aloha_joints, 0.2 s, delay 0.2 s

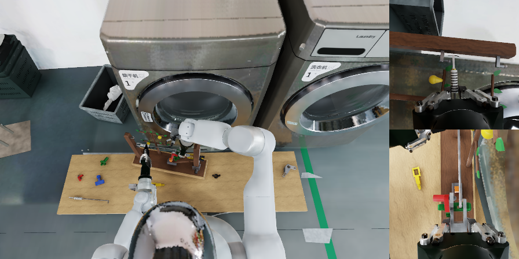R joints 48 88 -112 75 96 -34 -26, 515 42 317, 2 19 -98, 97 -23 -3, 30. L joints 72 -71 -15 -95 -117 -17 14, 558 233 339, 100 3 -4, 4 14 99, 12. Camera 41 -41 1491, 47 1 -88, -3 -100 -2
[1.257, -1.241, -0.270, -1.655, -2.038, -0.289, 0.246, 0.13, 0.832, 1.530, -1.963, 1.302, 1.673, -0.600, -0.447, 0.31]

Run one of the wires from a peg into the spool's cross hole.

[1.249, -1.226, -0.247, -1.625, -2.061, -0.298, 0.280, 0.00, 0.832, 1.531, -1.962, 1.301, 1.673, -0.601, -0.447, 0.00]
